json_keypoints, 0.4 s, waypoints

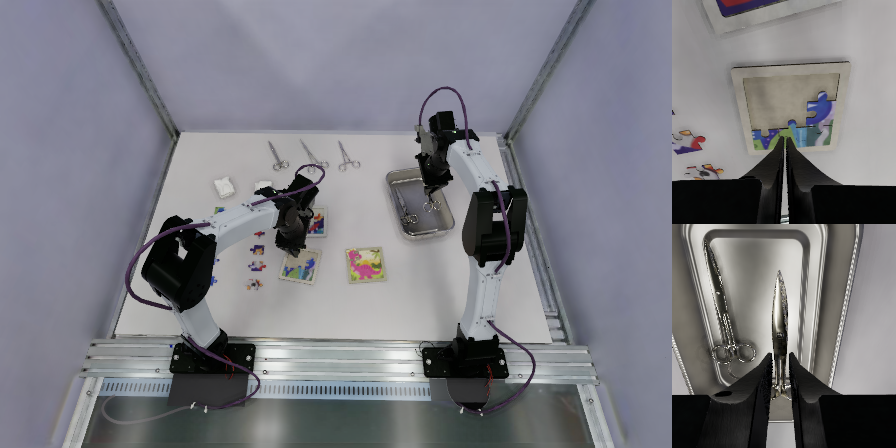R 464 -254 84, 33 7 -94, 23 -97 1, 12. L 270 118 56, 21 -9 -97, -21 -98 5, 0. Camera -176 0 942, 52 1 -86, 2 -100 0
{"right": {"points": [424.5, -262.2, 196.8, 460.6, -238.8, 83.7, 467.9, -269.7, 84.1]}, "left": {"points": [245.3, 129.4, 172.9, 268.1, 108.4, 56.6, 272.3, 127.9, 55.6]}}

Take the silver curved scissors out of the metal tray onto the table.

{"right": {"points": [397.7, -219.0, 254.2, 452.4, -203.9, 147.9, 452.7, -223.9, 147.1]}}
